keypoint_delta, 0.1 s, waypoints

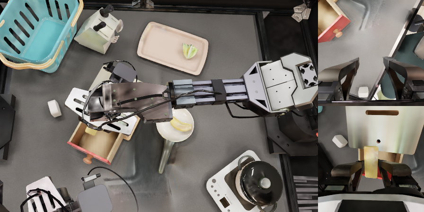R -93 632 158, -24 97 8, 90 25 -35, 24. L -120 591 -43, 17 98 8, 43 0 -90, 42. Camera 781, 9 95 30, 100 -10 0

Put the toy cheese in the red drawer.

R495505489505501499486497506 L500500501502500495499500504
